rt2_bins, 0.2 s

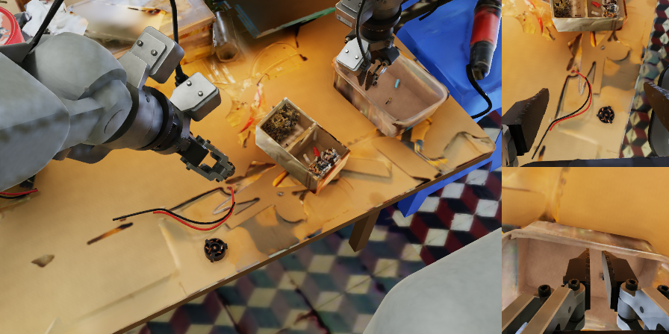R 532 -260 89, 3 -10 -99, 94 35 0, 14. L 430 91 225, 16 -44 -88, -94 -34 0, 79. Camera 29 231 845, 48 -25 -84, -45 -89 0

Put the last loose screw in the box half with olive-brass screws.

0 127 110 127 128 128 128 218 128 128 128 128 128 128 51
